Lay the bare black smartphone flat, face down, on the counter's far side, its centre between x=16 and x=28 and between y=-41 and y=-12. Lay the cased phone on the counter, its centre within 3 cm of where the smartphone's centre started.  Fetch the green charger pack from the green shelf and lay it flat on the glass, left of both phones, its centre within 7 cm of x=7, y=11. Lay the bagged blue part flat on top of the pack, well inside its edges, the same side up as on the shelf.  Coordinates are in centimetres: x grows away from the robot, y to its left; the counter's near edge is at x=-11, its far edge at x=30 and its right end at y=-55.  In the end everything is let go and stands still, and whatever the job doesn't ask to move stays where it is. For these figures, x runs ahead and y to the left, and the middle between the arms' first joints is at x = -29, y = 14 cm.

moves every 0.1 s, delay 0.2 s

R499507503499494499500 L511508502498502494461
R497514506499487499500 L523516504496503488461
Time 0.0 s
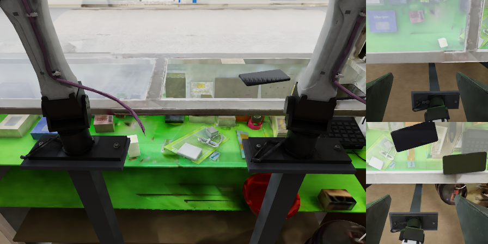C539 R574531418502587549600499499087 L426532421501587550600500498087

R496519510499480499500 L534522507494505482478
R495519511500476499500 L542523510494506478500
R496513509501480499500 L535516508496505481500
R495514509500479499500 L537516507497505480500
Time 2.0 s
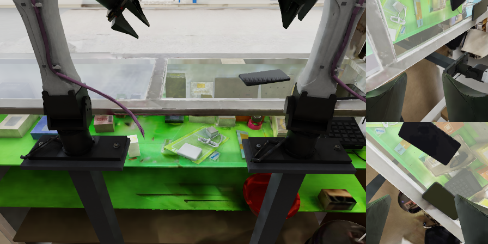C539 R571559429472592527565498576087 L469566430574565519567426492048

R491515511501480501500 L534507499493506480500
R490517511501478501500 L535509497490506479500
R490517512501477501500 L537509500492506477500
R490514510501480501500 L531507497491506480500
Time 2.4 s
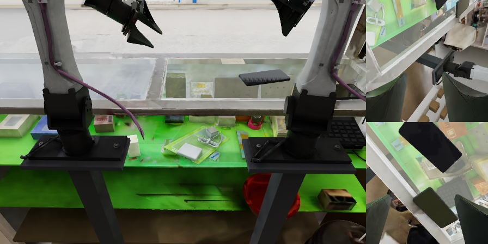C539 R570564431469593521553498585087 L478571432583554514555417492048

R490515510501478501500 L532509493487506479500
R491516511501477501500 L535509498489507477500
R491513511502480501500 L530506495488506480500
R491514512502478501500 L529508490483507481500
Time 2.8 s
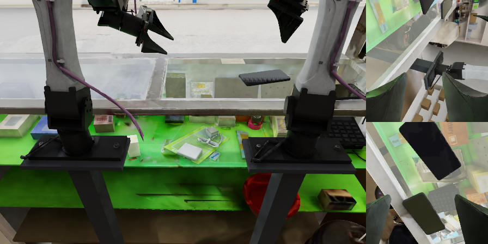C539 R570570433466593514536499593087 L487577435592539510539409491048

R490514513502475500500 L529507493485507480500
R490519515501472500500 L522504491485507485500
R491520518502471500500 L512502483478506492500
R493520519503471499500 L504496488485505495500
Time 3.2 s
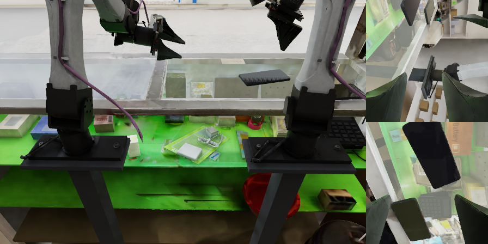C539 R568578435464593502513503599087 L498583437598519504519402491048

R494520519503471499500 L503492493494504496500
R495522516503476499500 L502495494497504497500
R496521513503481499500 L502496494498504497500
R497515511504487499500 L502498495500503498500
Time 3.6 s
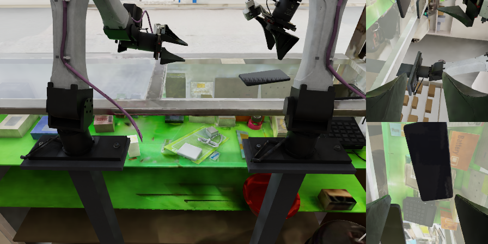C539 R566587438465593491488505599087 L498582436599517501517401503048

R496514507503492500500 L502499497
R496516503501495500500
R496513500500496500500
R496512500499497501500
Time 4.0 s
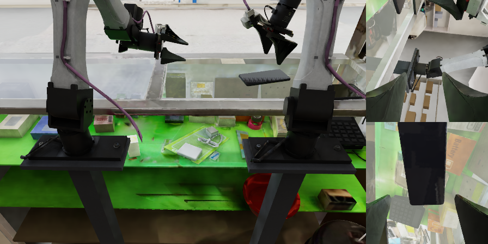C539 R566591440467594491480502598087 L499581434599515499515401503048

R496511501500497501500
R496512501
R496513500
R496513500
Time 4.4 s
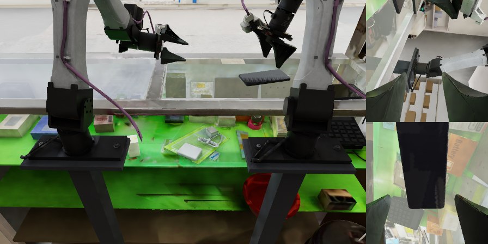C539 R567594440467594491479502598087 L499581434599515499515401503048

R496513501
R496511500
R496508501
R496505501
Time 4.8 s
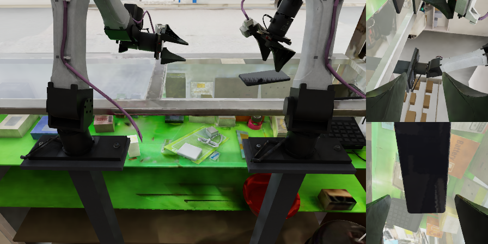C539 R566597440467594491478502598087 L499581434599515499515401503048

R496504501
R496503501
R496503501
R496503501
R496502501
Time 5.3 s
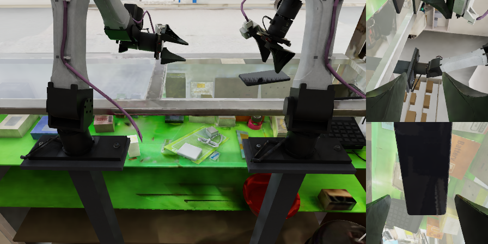C539 R566598440467594491478502598087 L499581434599515499515401503048

R497501501
hold
hold
hold
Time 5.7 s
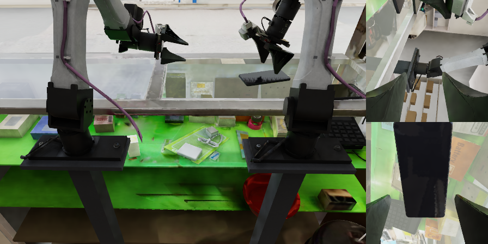C539 R566598440467594490477502597087 L499581434599515499515401503048

R498507501
R498513501
R497516499499499500500
R498513497
R499510498
R500509499
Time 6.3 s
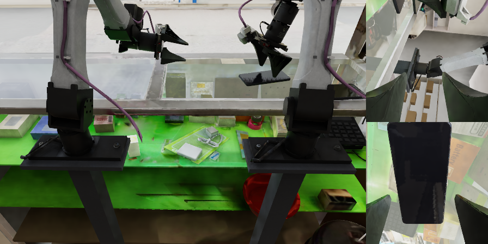C539 R565603441466594490476502597087 L499581434599515499515401503048

R500509499
R500509498
R500509498
R500507498
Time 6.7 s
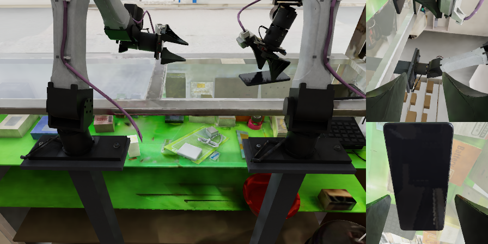C539 R565606441466594490476501597087 L499581434599515499515401503048

R500504498
R500501498
R500500499
hold
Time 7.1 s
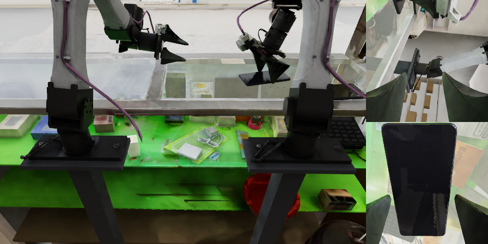C539 R565607441466594490476502597087 L499581434599515499515401503048

R500500499499500500460
R501500500499500500460
R501500501500500500460
R501500501500500500460
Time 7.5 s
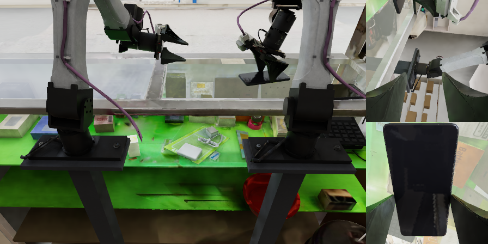C539 R565607441466594490476502597074 L499581434599515499515401503048

R501500501500500500460
R501487501
R500474501
R489459501501503501490
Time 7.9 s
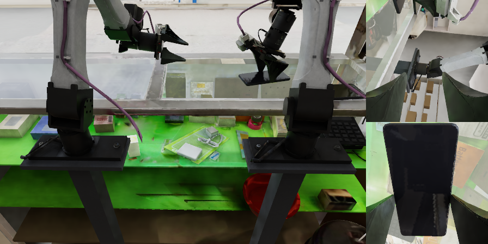C539 R565607440466594489475502597074 L499581434599515499515401503048

R479447507505505501490
R467450506506508502490
R459454505508510504490
R458460503507512505490
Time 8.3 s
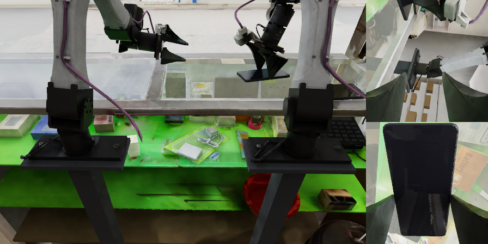C539 R559601437466592483475508597074 L499581434599515499515401503048

R457466499506514506490
R457470494504515506490
R457472491502515506490
R459472491502514506490
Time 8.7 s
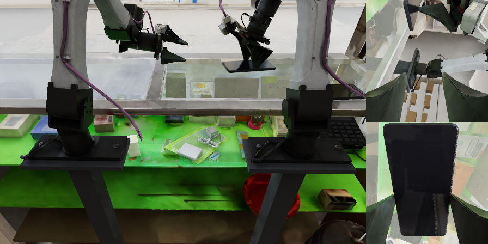C539 R546595438462592490483504598074 L499581434599515499515401503048

R464474492502513506490
R470475493502512506490
R475476494502511505490
R481477495502509505490
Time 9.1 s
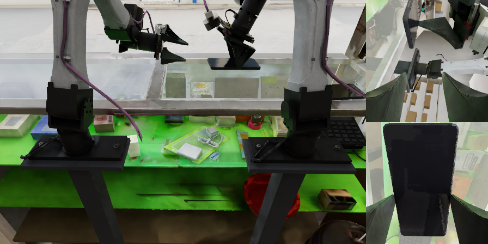C539 R533592436459591493491504600074 L499582434599515499515401503048

R484477496502508505490
R487478497503507504490
R487478498504506504490
R487478497504505504490
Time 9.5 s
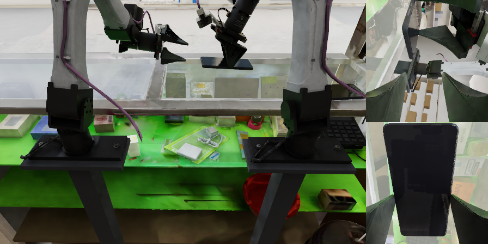C539 R529591434458590494497506600074 L499582434599515499515401503048

R488478497504505504490
R488478498504505504490
R489478498504505505490
R492479499504504504490
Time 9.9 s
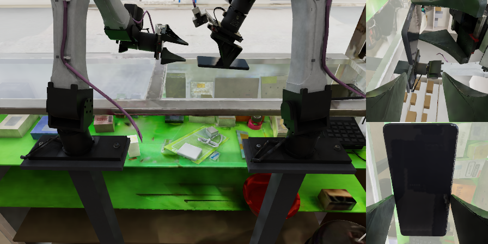C539 R526591434457590495499505600074 L499582434599515499515401503048

R495479499504503504490
R496480499504503504490
R496480500504503504490
R496480500504502504490
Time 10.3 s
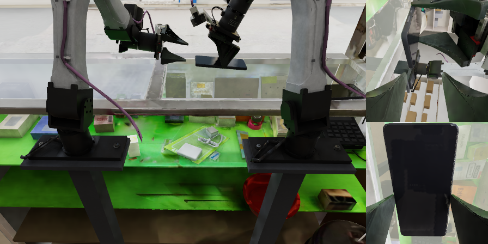C539 R525590434457590495500506600074 L499582434599515499515401503048

R497482500504502503490
R497488500503501502490
R499495500
hold
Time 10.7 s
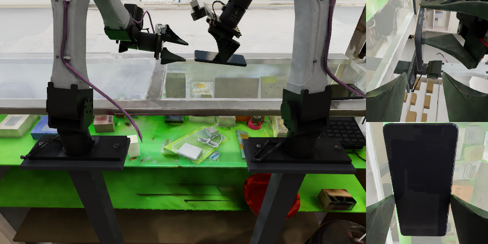C539 R524585434454589499502502600074 L499582434599515499515401503048

hold
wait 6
L515502500500501499500
L530504500
L529505498495500499500
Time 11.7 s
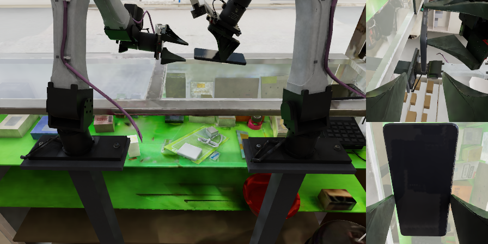C539 R524585433454589500503502600074 L499581435599515499515401500048

L527507498490499500500
L525506502491497500500
L518505503492497501460
L510502503493497501460
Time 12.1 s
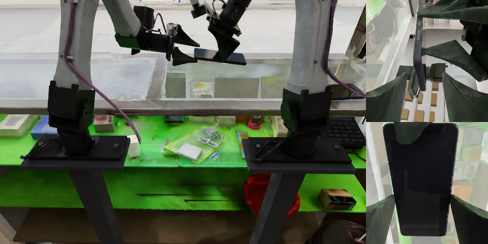C539 R524585433454589500503502600074 L509582434599512496512401495048

L502500506495497501470
L500499506497497501492
L500499506498497501492
L500499506498497501492
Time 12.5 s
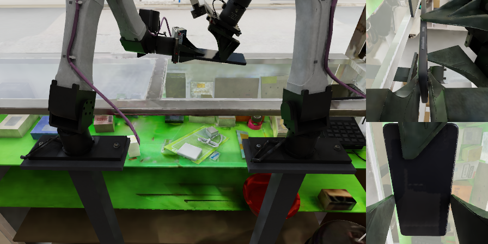C539 R524585434454589500503502600074 L512584433599512496512401500009

R500501500500500500514 L500498505498498501492
R500501500500500500514 L500498505498498501492
R500501500500500500512 L500497505
L500494502
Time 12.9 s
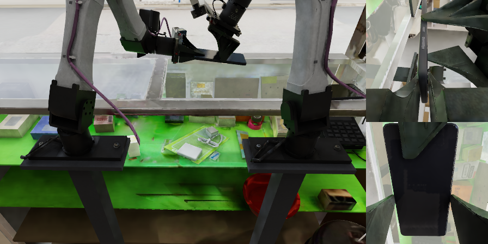C539 R524585434454589500503502600086 L512585434599514498514401504009

L500494501503502498492
L500494500503502498492
R503486499 L500494500503502498492
R506471498499502500500 L500495500502502499492
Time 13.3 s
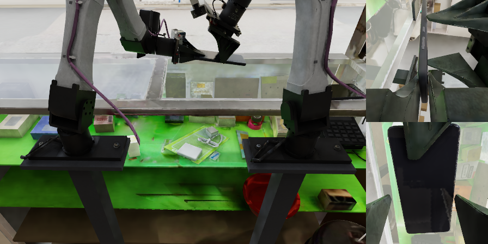C539 R524585434454589500503501600087 L512585434599514499514401505009

R506464501 L501496500
R518470504504508502500 L501498503
R531479503505514502500 L500500503
R541486499503517501500
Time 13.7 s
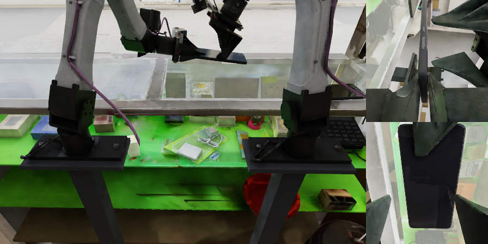C539 R525579432454589498503504600087 L513583434599513497513401503009

R544496495500519501500 L500500500510501499492
R544502494499519501500 L500499500518502499492
R543504493499519501500 L500499499523503499492
R542503493500519501500 L500498499533504499492
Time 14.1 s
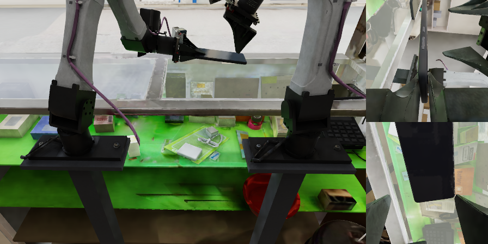C539 R538576430454588509521501598087 L513584434599513498513401498009

R542503492500519501500 L500496499542505499492
R542503492500518501500 L500493500547505498492
R542503493500521501500 L500489500560507497492
R543503493500523501500 L500490498570509497492
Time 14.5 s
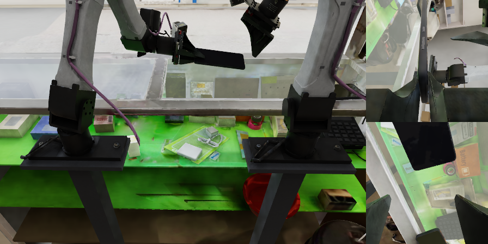C539 R552578428456588518539501592087 L512586435599514498513407467009

R538502493500526501500 L500493496577510498492
R533502494500527501500 L500497493580511498492
R529502494499528501500 L500500493581510499492
R530503493498529501500 L500500494583510499492
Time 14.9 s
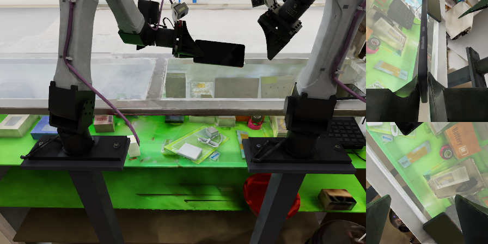C539 R564579426460587530560500580087 L512584436599512499505450413009

R531504492498530501500 L500498495584510498492
R531504492498530501500 L501496496584510498492
R531504492498530501500 L500496496583510499492
R531504492498531501500 L500496496583510499492
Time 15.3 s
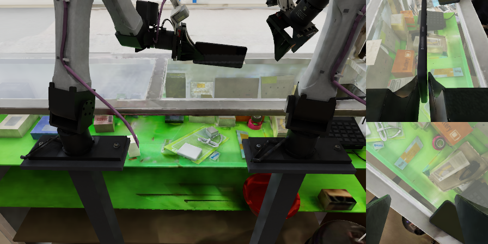C539 R572580425469586540579500562087 L512585435599512499496528404009

R532504492498531500500 L500494496581510498492
R532504491498531500500 L500494495578509498492
R532503491498531501500 L500500492563508500492
R533504491498531501500 L500507490549506501492
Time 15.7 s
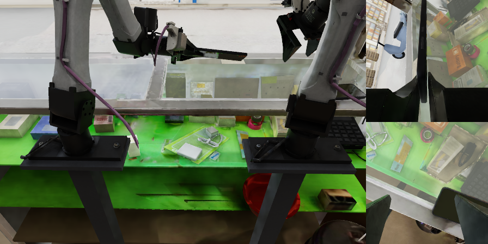C539 R581581424480585548593500538087 L512582437599510499490589456009

R533504491498531501500 L500510490530504502492
R533504491498532500500 L500511490516503502492
R531503491499532500500 L500511490507502502492
R529503491499532500500 L500512490
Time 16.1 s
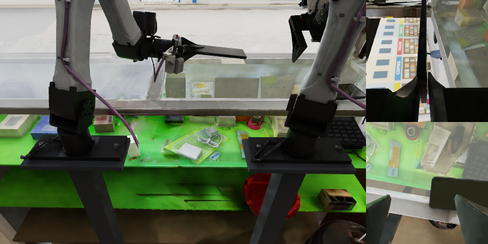C539 R589583422493585551599501511087 L512581437599511499489599496009

R526502491499532500500 L500512490
R523502492499532499500 L500513490497501501492
R522501492499533499500 L500511491497501501492
R522501492499533498500 L500508495
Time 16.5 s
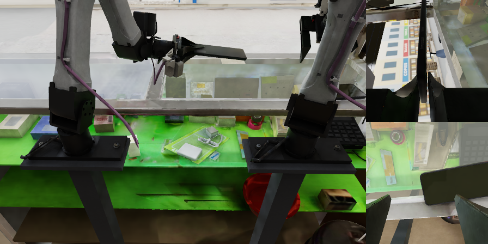C539 R595583421505585552599502487087 L512581436599512499488599500009

R522501492500534498500 L500502498
R522501492500534498500
R521500492500534498500
R521500493500533497500
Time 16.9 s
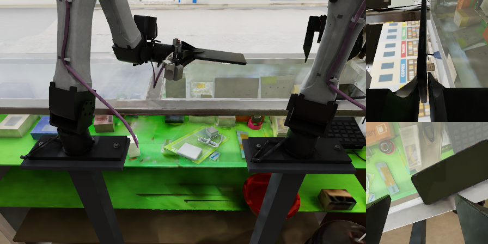C539 R600584420521586547590502457087 L512584435599512498488599498009

R521501494500533497500
R521501495500533497500
R521502496500533497500
R522502497500533497500
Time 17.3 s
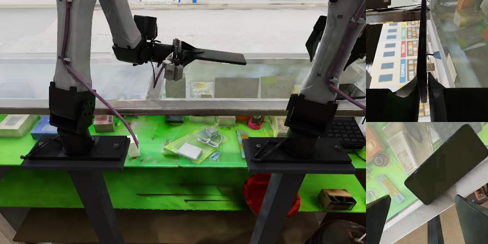C539 R603584418533585540576501436087 L512584435599512498488599498009

R523499498500533497500
R524496499501533496500
R524494501501533495500
R524495500501533494500
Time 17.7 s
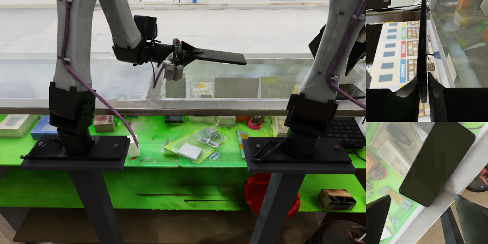C539 R606586416542586528555500417087 L512584435599512498488599498009

R524496501502532494500
R524496500502531494500
R521504501502526494500
R519511502501521494500
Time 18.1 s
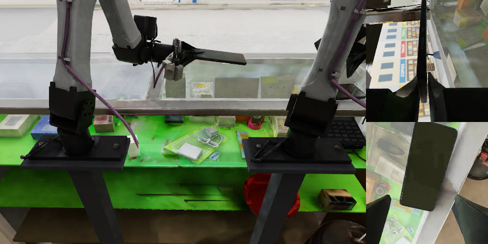C539 R610587415549586513527499404087 L512584435599512498488599498009

R516511501501515494500
R513511500500510495500
R510513498499507496500
R508517495496505497500
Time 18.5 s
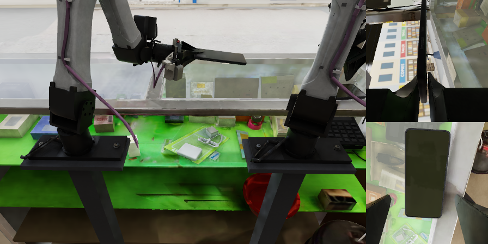C539 R613589416553584509513502401087 L512584435599512498488599498009

R507518493495504497500
R507516493496504497500
R507515494496504497500
R507515494496504497500
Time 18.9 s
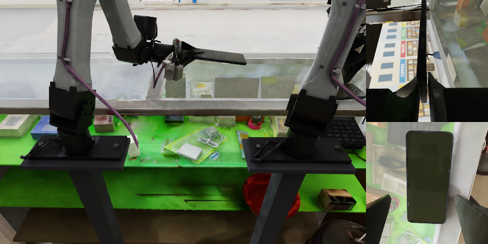C539 R613593416553584508512502401087 L512584435599512498488599498009

R507515494496504497500
R507513493496504497500
R507510494496504497500
R507507494496504497500
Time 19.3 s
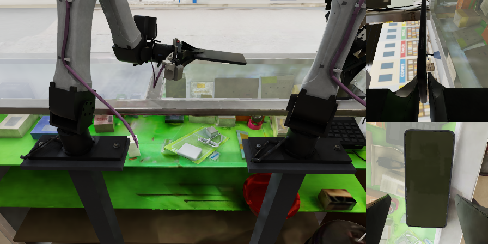C539 R613596416553584508512502401087 L512584435599512498488599498009

R507506494496504497500
R507506494496504497500
R507506494496504497500
R506504495497503498500
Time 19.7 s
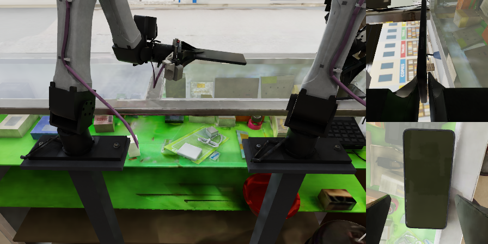C539 R613596416554584508512502401087 L512584435599512498488599498009

R505502497498502498500
R503500499
R502500500
hold
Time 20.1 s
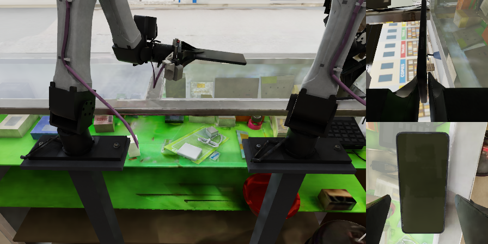C539 R615598415556583503509498400087 L512584435599512498488599498009

hold
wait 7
R500506502
R499511502
R498515500
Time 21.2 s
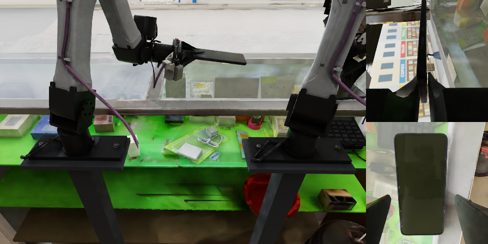C539 R615598415556583504509498400087 L512584434599512498488599498009

R495515496
R494515494
R494515494
R495515494
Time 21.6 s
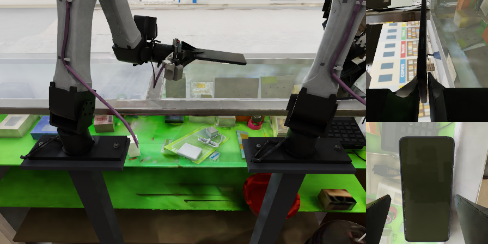C539 R616601417557582505508500400087 L512584434599512498488599498009

R494515494
R494515494
R494513494
R494510494
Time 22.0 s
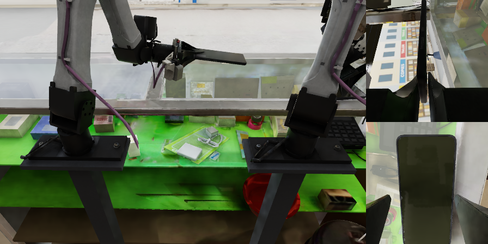C539 R616604417557582505508500400087 L512584434599512498488599498009

R494509494
R494509494
R494509494
R494509494
R495509494
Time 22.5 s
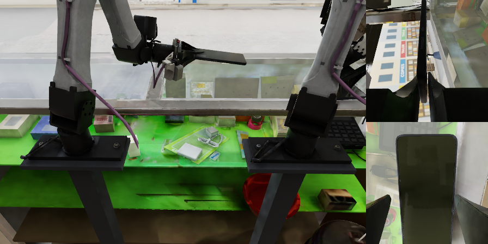C539 R616604417557582505508500400087 L512584434599512498488599498009

R495509494
R495509494498500503500
R495509494499500503500
R495509494499500503500
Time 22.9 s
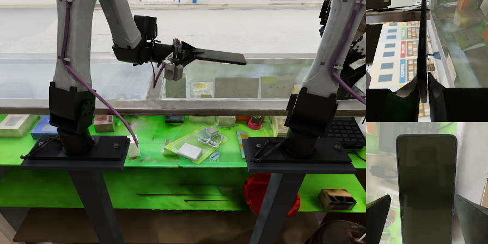C539 R616604417558581504509499400087 L512584434599512498488599498009

R494509494498500503500
R494509495499500503500
R494509495499500503500
R494499494499500503500
R494489494499500503500
R495479495499500503500
R498468500
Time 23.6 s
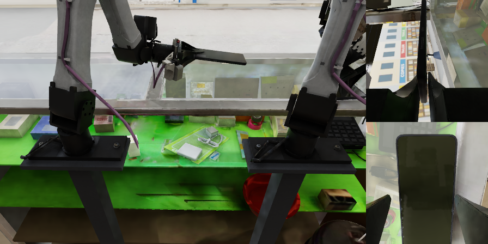C539 R615604415557582503509497400087 L512584434599512498488599498009

R503466508505500499500
R506471510507500497500
R506477510506500497500
R505480509505500498500
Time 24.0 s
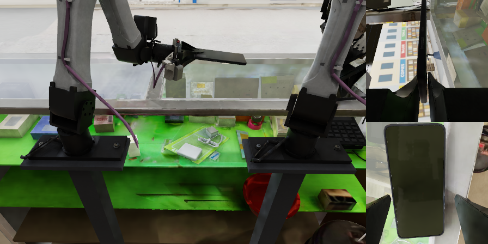C539 R613601413554584499509494401087 L512584434599512498488599498009

R505480509505500498500
R505480509506500497500
R504484507505500498500
R502490504503500499500
